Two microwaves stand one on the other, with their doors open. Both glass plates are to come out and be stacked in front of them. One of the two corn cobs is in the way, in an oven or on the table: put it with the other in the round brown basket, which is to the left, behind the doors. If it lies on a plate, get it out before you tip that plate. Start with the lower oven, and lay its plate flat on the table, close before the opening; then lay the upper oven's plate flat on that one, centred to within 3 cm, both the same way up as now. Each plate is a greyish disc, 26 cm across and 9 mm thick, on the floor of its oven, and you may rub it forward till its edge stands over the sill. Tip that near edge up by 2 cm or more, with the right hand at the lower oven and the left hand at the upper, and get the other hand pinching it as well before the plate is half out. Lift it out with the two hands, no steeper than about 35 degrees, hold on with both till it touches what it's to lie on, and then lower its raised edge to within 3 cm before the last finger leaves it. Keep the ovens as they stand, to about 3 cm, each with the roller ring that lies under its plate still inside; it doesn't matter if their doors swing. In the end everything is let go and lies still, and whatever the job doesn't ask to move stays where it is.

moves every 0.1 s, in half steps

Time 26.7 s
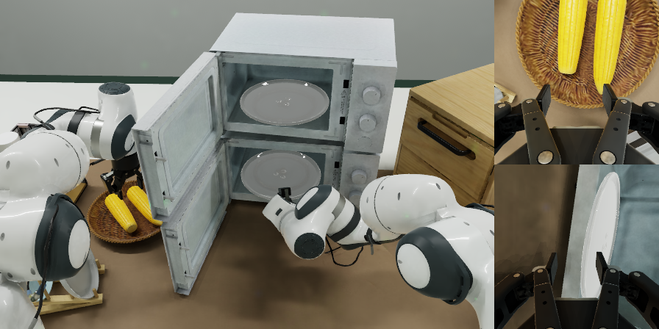C538 R518730502488543589493410543052e581640370 L411702485487599510575503566061e411615360

R486534516 L442392473497488525500
R486530516 L449402478497490521500
R486528518 L450400474498488520500
R486526518 L448398470499488522500
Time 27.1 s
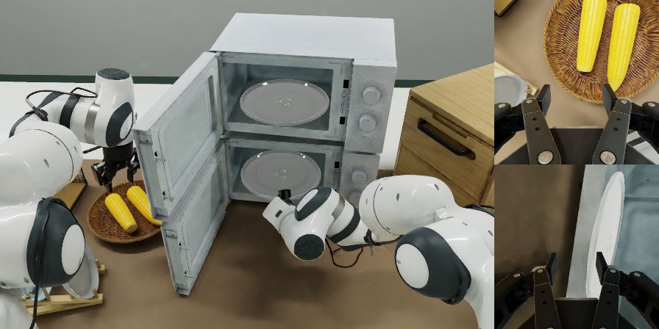C538 R518732502488544589493410543052e581641371 L406691480480598507572510569061e411613356

R486530516 L445392464497488525500
R486532516 L452402472498490520500
R485532510 L454400467498490520500
R485534506 L453398464501488522500
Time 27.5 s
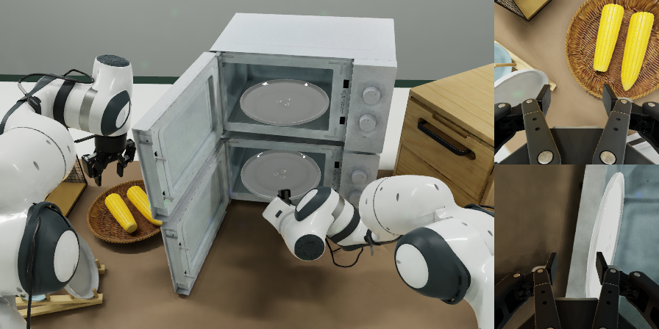C538 R518732502488543589492410543052e581641371 L403681475473596504568516571061e410612352

R484536502 L452392456499488524500
R484536500 L457404465500488520500
R483538494 L461402461502490520500
R482542486 L460400455503490522500
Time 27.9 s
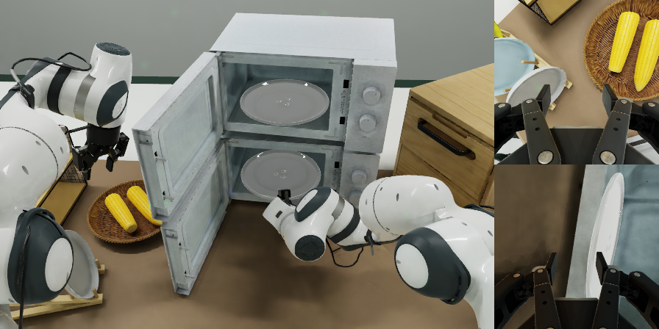C538 R518732502488543590492410542052e581641371 L399671468466594502564522573061e410611348

R481544480 L459394447503490524500
R483544478 L464406456502490520500
R482546472 L466404452502490520500
R484548466494500503500 L467404446505492522500
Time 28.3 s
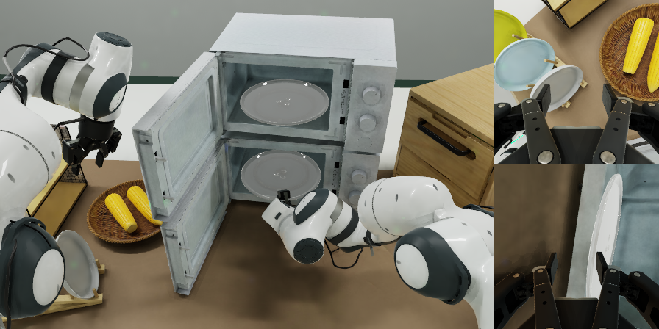C538 R518732501488541590493409541052e581641371 L397662461459591500561527575061e409609343

R483550460492500503500 L466398440505492524500
R485550460492500501500 L471410447504492520500
R486548455492498501500 L472412441506494519500
R488546451492500501500 L474412435507496521500
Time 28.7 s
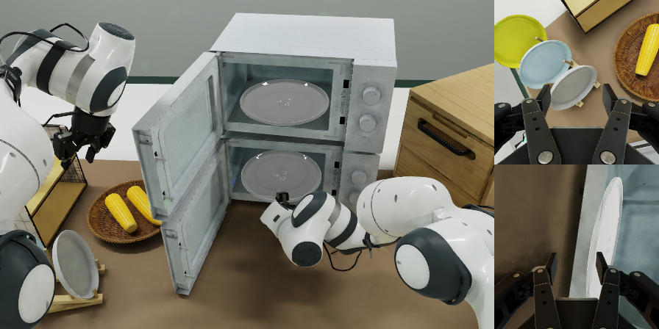C538 R516733500488541590493409541052e580640370 L396652453453588501558531575061e408609337

R488544449492500501500 L473410427507496523500
R490544453492500501500 L476422436506496519500
R490540453492500501500 L479424430509500521500
R492538455492500501500 L481426426509502521500
